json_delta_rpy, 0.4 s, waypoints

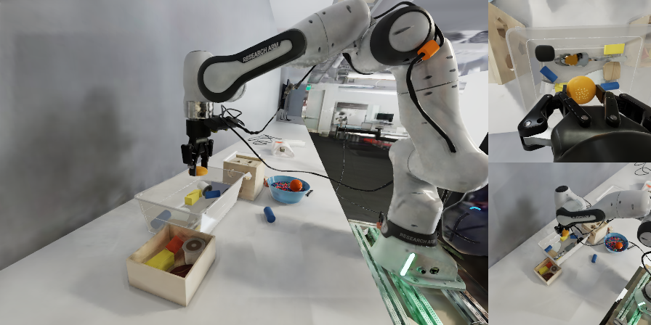R 650 76 147, -1 0 -100, 10 100 0, 61. Camera 358 622 366, 24 -93 -28, -96 -27 8

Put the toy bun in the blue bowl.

{"arm": {"position": {"x": -116.4, "y": -107.4, "z": 24.4}, "rotation": {"roll": 0.1, "pitch": -0.1, "yaw": 0.2}, "grip": 0.23}}
